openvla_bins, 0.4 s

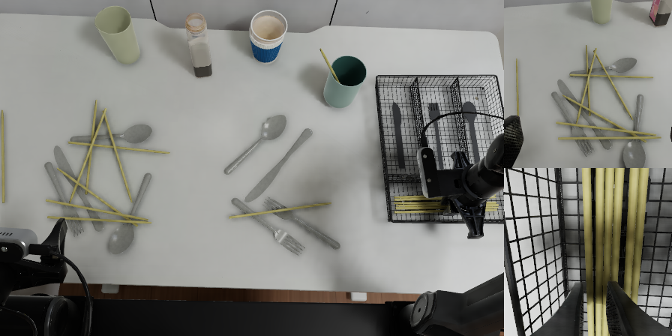R 387 76 855, -3 41 91, 1 -91 41, 15. L -309 79 579, 0 -59 81, 100 5 4, 100. Camera 845, 2 -33 -94

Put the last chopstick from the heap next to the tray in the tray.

111 110 87 128 127 127 36 128 128 128 128 128 128 255
